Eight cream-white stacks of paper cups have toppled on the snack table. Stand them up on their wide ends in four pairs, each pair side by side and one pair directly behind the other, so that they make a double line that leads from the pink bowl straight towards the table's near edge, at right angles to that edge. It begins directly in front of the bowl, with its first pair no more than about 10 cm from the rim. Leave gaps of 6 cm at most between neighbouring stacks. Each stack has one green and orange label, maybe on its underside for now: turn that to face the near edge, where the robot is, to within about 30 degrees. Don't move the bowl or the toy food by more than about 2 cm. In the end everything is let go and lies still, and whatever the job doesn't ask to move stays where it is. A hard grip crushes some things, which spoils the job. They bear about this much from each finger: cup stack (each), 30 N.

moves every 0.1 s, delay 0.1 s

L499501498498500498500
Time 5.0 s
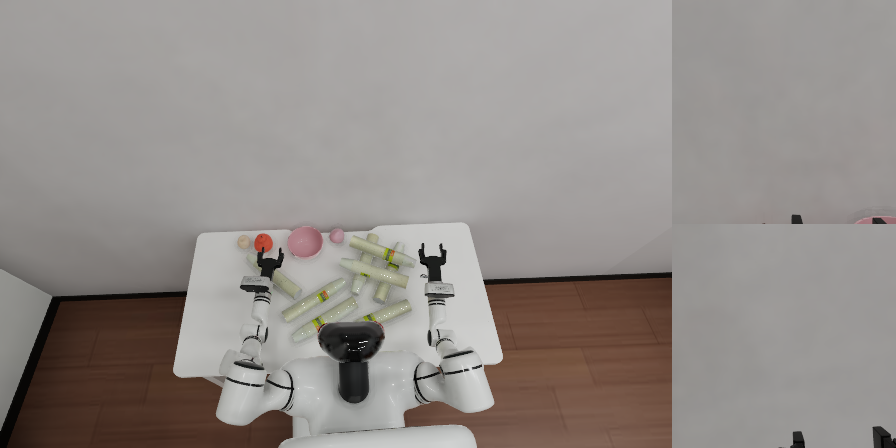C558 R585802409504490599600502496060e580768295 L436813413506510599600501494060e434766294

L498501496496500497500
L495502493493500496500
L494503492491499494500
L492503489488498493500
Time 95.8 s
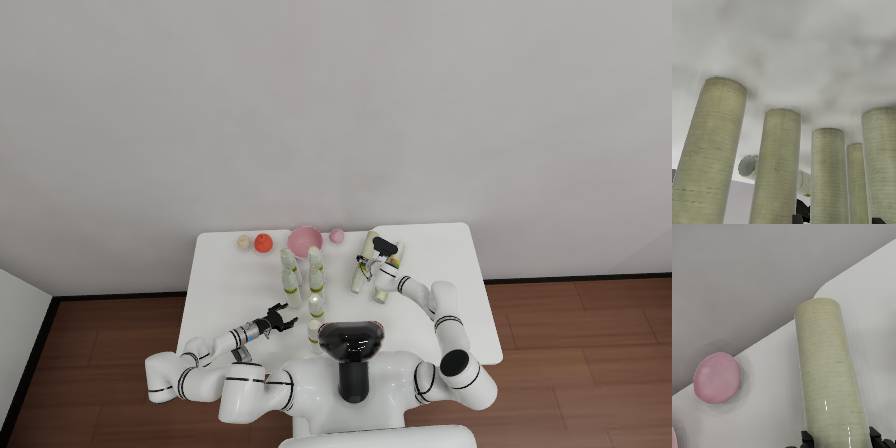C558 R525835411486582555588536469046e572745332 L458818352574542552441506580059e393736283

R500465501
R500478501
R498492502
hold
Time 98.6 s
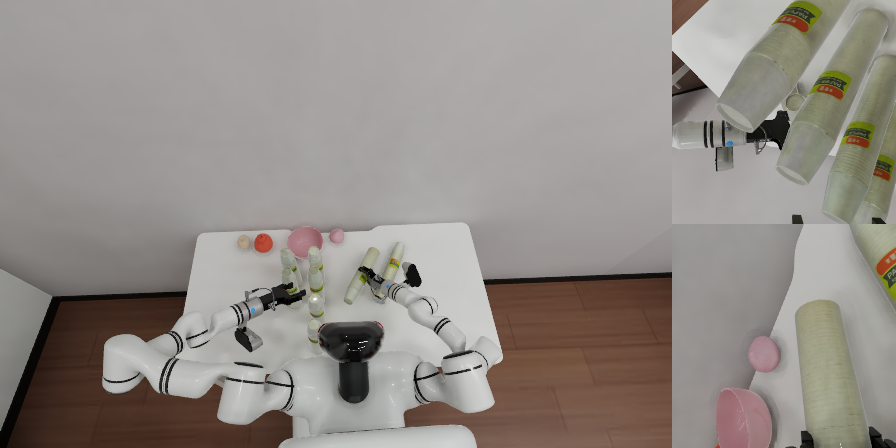C558 R522827391450561561538579452046e591764297 L468776359571547552430548553059e387700286

R494489490495507503500 L520484508495498498500
R498486497494507503500 L520489508495498499500
R502481500491511503500 L525490511492496499500
R499482502495508502500 L523489508495498499500
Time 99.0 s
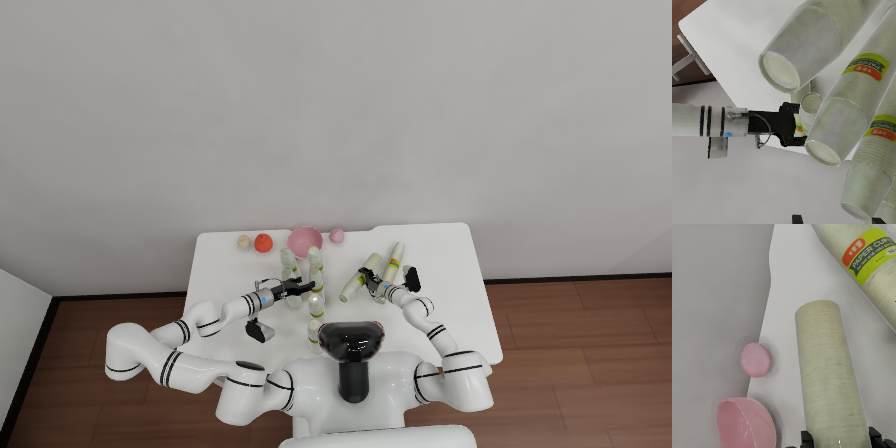C558 R522821388456566561526574438046e584767293 L478771363570550551429555544059e388698292

R500481506494507502500e501497516 L523491508496497499500
R506479510491511503500e504493528 L528493512493495499500
R505480512496507501500 L525493507495497499500
R506482511495507501500 L524495509497496500500
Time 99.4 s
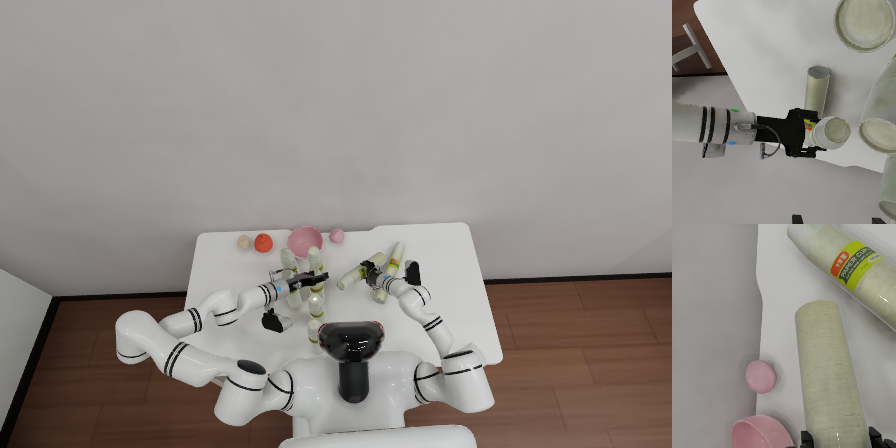C558 R522814391461570559516569429046e582766299 L488768367569552551428559536059e391701300

R510479514491511502500 L528498514495493499500
R505480514495508502500e506487529 L524496509497496498500e511518522
R505482514495508502500e508484529 L523500511499495499500e515525522
R511483516491511502500 L526505518499492500500
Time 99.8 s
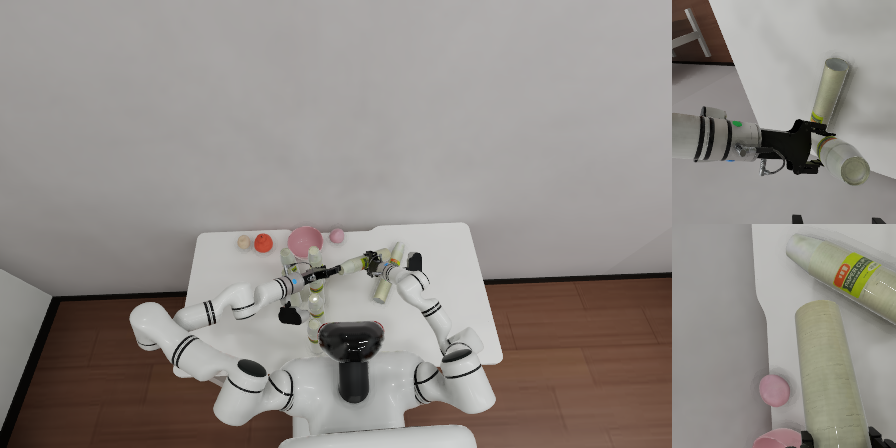C558 R525807396467576556502560420046e581762309 L496768373564555555425561526059e395711308

R507484514495508502500 L522501511499495498500
R507487513495508503500 L519504514501493498500
R510488514491513504500 L519510522503488499500
R511487517491514505500e497481525 L524512521504488498500
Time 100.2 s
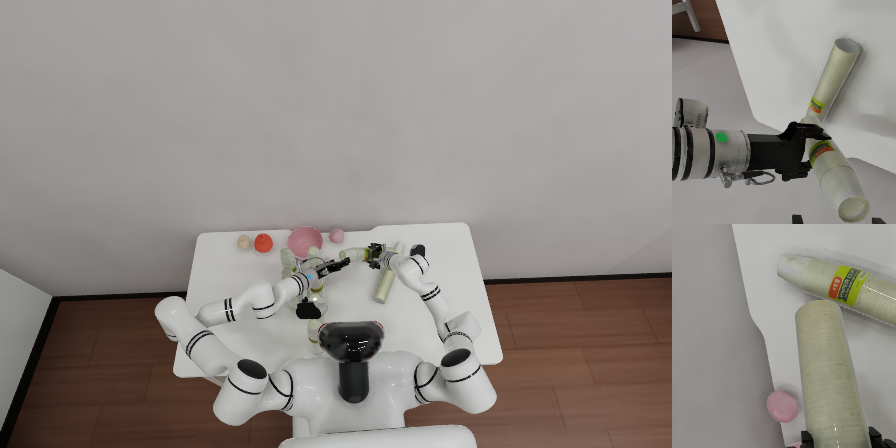C558 R529801403472580553486551415046e580757319 L504770380557552563424562517059e404726315

R508492513492513507500e499483519 L521513521505489497500
R508497508495508504500 L512510512502494498500
R506499506496507503500 L508510509502494498500
R505501505495509505500 L507509514504492499500
